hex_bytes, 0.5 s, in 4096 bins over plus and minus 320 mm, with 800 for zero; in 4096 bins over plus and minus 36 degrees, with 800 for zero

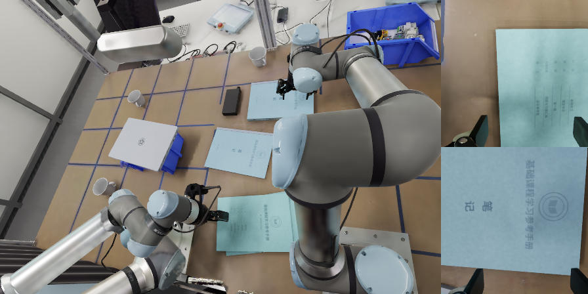R 32 816 597, -16 99 2, 98 16 -15, 88. L -316 835 134, 16 99 0, 99 -16 -4, 87. Camera 927, -30 84 44, 94 34 0

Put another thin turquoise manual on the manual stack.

4536EF7A27F07F179500080080080080080080000D
